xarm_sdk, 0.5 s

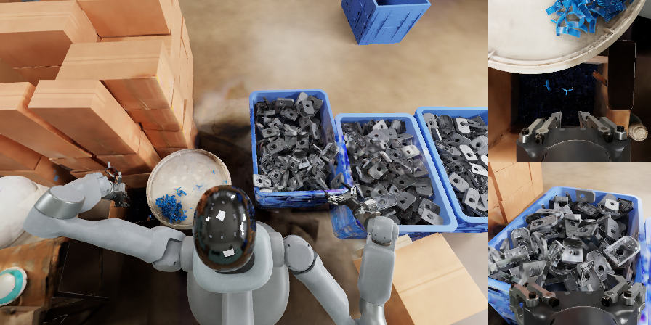R 305 -459 547, 76 30 -58, 37 -93 1, 97. L 254 573 402, 0 0 -100, -98 -18 0, 26. Camera -47 -39 1570, 42 0 -91, 1 -100 0
right.set_servo_cartesian([304.5, -459.4, 547.0, 179.4, -54.8, 22.2])
right.set_gripper_position(850)
left.set_servo_cartesian([253.9, 573.3, 401.6, -179.8, -0.2, -79.8])
left.set_gripper_position(229)

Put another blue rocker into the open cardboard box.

left.set_servo_cartesian([295.1, 534.5, 412.9, -178.7, 1.1, -85.0])
left.set_gripper_position(238)
